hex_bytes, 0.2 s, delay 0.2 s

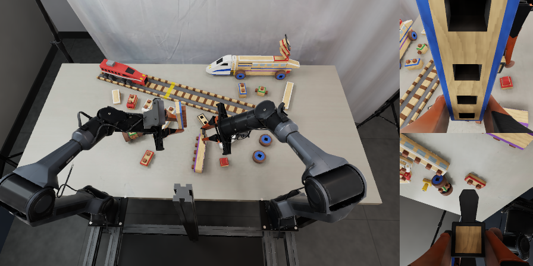R 9 692 399, -77 64 10, 10 27 -96, 31. L -79 662 415, 83 50 24, 10 29 -95, 31. Camera 903, -1 86 50, 100 2 0

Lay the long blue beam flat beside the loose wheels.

8107E085C7758A6748D2C8296E7726914811818D20
